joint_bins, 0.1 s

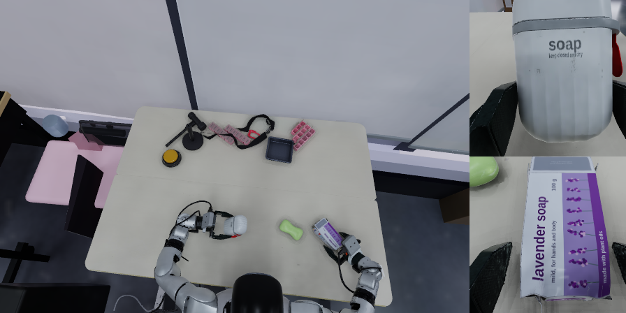R joints 4 -58 -12 25 29 1 64, 241 -319 25, 62 52 -59, 63 -77 -1, 81. L joints -35 51 -41 28 -53 -22 -77, 260 79 79, -3 -99 -14, -100 2 2, 67. Camera 71 57 1116, 42 2 -91, 6 -100 0

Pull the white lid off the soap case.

138 120 119 111 137 141 126 255 128 128 128 128 128 128 128 82
